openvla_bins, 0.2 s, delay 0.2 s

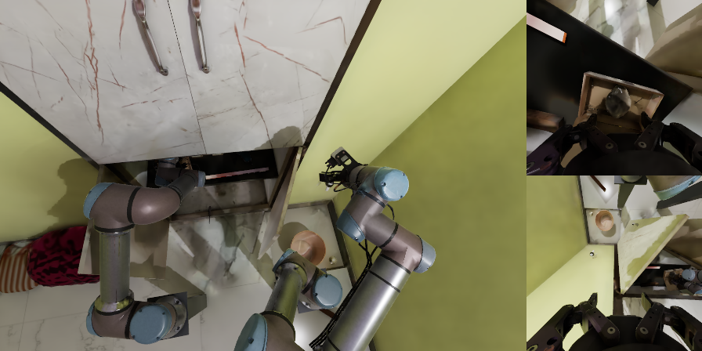R 250 -10 886, -16 -11 98, -98 13 -14, 87. L -514 -68 1434, -28 13 95, -79 54 -30, 88. Camera 1399, 9 -39 -92

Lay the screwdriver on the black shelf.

128 128 128 128 128 128 255 177 144 123 129 127 153 255
